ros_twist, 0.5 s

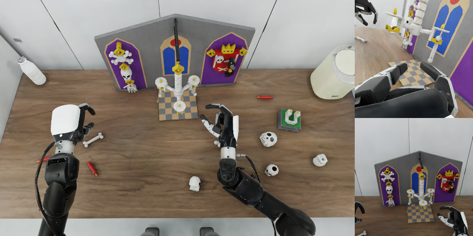R 506 -96 103, 55 83 -10, 82 -51 25, 22, tips -8 133 177, -5 176 172, -12 129 110, -34 125 105, -51 127 109. L 482 293 102, 34 -35 -87, 92 -6 38, 23, tips 52 134 169, 48 179 163, 41 131 105, 62 128 97, 78 128 96. Camera 149 0 849, 41 0 -91, -1 -100 0

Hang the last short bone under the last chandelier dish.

right_twist: {linear: {x: -0.049, y: -0.107, z: 0.030}, angular: {x: -0.31, y: -0.17, z: -0.09}}
right_gripper: {position: 0.030}
right_thumb: {thumb_x: 0.000, thumb_y: 0.000, thumb_z: 0.000}
right_index: {index_x: 0.000, index_y: 0.000, index_z: 0.000}
right_middle: {middle_x: 0.000, middle_y: 0.000, middle_z: 0.000}
right_ring: {ring_x: 0.000, ring_y: 0.000, ring_z: 0.000}
right_little: {little_x: 0.000, little_y: 0.000, little_z: 0.000}
left_twist: {linear: {x: -0.002, y: 0.036, z: -0.041}, angular: {x: 0.06, y: 0.26, z: 0.28}}
left_gripper: {position: 0.030}
left_thumb: {thumb_x: 0.000, thumb_y: 0.000, thumb_z: 0.000}
left_index: {index_x: 0.000, index_y: 0.000, index_z: 0.000}
left_middle: {middle_x: 0.000, middle_y: 0.000, middle_z: 0.000}
left_ring: {ring_x: 0.000, ring_y: 0.000, ring_z: 0.000}
left_little: {little_x: 0.000, little_y: 0.000, little_z: 0.000}
